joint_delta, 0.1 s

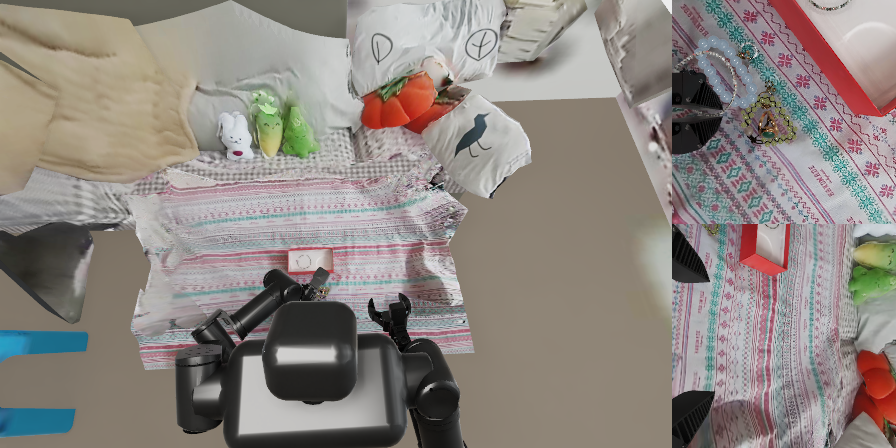R joints 47 -10 2 -117 -5 9 3, 277 -230 165, 83 12 -54, 14 -99 -1, 94. L joints -23 17 -57 -82 58 69 34, 285 41 27, 10 -8 -99, -62 -79 0, 5. Camera 17 -37 1486, 38 -2 -92, -5 -100 0

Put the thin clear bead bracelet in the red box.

L501502505493508511508495
